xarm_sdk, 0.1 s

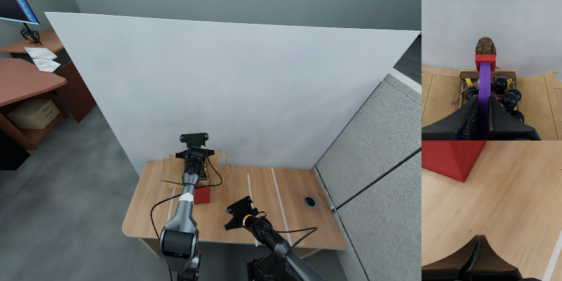R 190 -30 112, 49 31 -81, 53 -85 0, 0. L 388 175 298, 65 14 -75, 21 -98 0, 11. Camera -120 79 924, 69 3 -72, 8 -100 3
right.set_servo_cartesian([189.6, -30.4, 112.5, 179.9, -35.5, 32.2])
right.set_gripper_position(0)
left.set_servo_cartesian([388.2, 174.9, 298.2, 179.8, -41.5, 12.2])
left.set_gripper_position(93)

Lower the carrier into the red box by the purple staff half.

right.set_servo_cartesian([189.6, -30.5, 112.4, 179.9, -35.4, 32.2])
left.set_servo_cartesian([387.2, 174.7, 294.9, 180.3, -41.4, 11.8])
left.set_gripper_position(0)
